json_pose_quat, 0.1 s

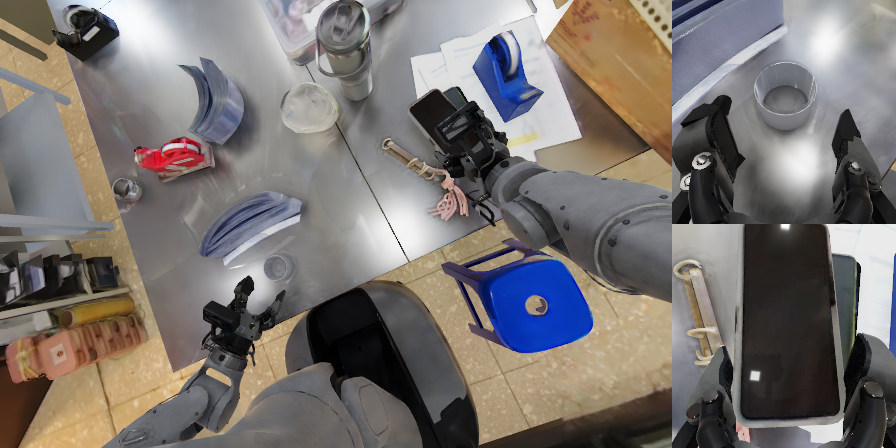R 337 -507 65, 77 4 -64, 14 -98 10, 89. L 242 0 55, 65 -66 -37, -71 -70 0, 74. Camera 197 -310 682, 16 16 -97, -43 -88 -21
{"right": {"position": [0.337, -0.507, 0.065], "rotation": [0.017, 0.901, 0.086, 0.425], "gripper": 0.089}, "left": {"position": [0.242, 0.000, 0.055], "rotation": [0.215, 0.765, -0.318, 0.516], "gripper": 0.074}}

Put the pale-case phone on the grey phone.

{"right": {"position": [0.342, -0.526, 0.059], "rotation": [0.034, 0.904, 0.051, 0.424], "gripper": 0.066}, "left": {"position": [0.243, 0.000, 0.055], "gripper": 0.072}}
